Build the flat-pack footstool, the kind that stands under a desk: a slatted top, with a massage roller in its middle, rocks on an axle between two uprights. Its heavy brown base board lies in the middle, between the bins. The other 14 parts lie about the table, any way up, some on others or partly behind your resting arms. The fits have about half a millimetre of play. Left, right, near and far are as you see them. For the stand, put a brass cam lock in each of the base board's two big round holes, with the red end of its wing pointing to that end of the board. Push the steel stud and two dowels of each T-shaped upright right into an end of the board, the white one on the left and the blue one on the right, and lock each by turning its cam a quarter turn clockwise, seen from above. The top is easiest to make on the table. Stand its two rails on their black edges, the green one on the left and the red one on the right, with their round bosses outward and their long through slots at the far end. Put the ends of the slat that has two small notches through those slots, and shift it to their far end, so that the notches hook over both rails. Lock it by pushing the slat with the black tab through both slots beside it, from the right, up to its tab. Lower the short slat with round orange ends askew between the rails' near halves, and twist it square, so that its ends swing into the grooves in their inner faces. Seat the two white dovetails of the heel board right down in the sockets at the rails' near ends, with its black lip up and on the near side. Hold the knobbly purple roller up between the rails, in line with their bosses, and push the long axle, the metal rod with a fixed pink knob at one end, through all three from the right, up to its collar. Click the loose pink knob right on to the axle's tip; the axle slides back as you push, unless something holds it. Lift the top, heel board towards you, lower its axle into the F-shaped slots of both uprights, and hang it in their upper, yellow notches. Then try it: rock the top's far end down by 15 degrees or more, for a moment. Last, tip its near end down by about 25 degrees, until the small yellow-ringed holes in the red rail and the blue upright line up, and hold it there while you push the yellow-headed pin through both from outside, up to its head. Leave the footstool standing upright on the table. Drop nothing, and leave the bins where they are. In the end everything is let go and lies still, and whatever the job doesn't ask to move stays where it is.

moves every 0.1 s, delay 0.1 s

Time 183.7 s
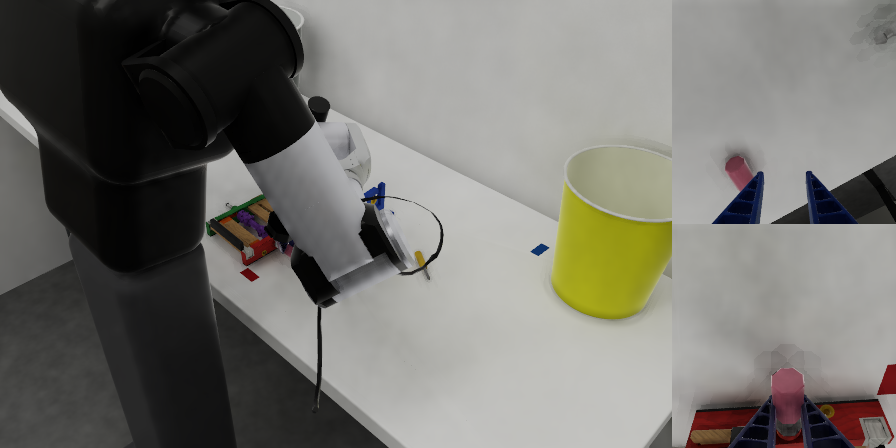C538 R476700485481596521425499434018e505633403 L421693536480597483519487403030e391580555

L479507518507487511500
L487505511504492507500e500509499
L493503505502496504500e498507499
L498501502
hold
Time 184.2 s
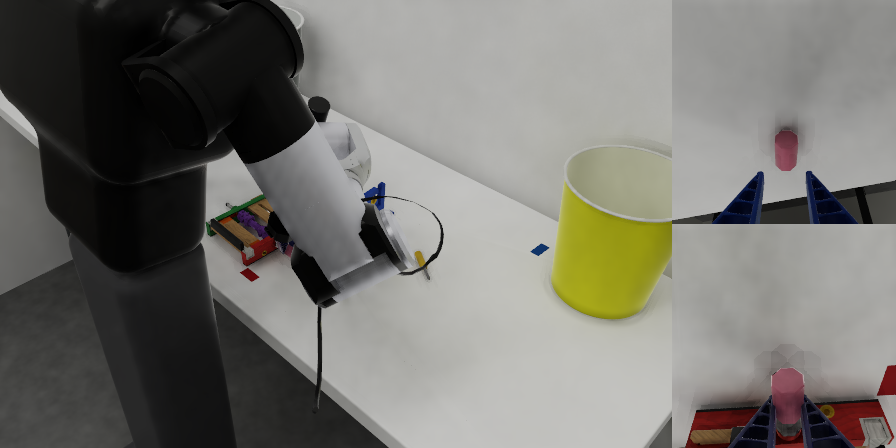C538 R476700485481596521425499434018e505633403 L413695544469594487538500407030e393583555

hold
L497506499500501500500
L495511498
L496509497
L496508499
L496508499500501500500
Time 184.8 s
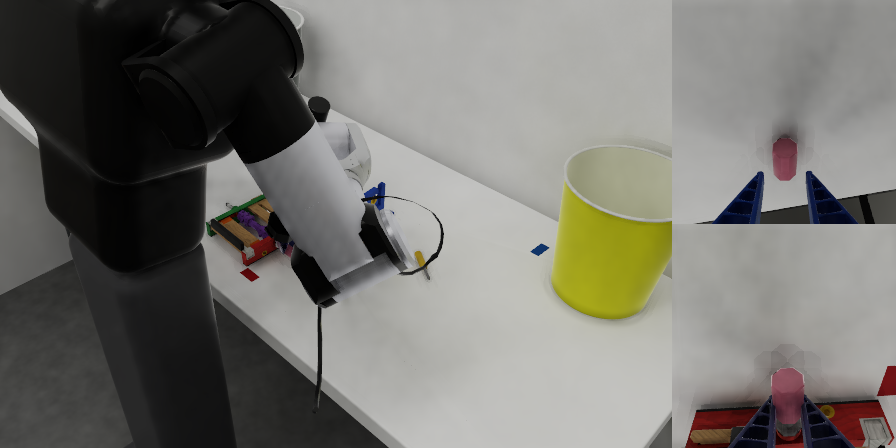C538 R476700485481596521425499434018e505633403 L412699543469594487537500407030e393585555

L495508499
L497507499
L497505499
L497505499
L497506499
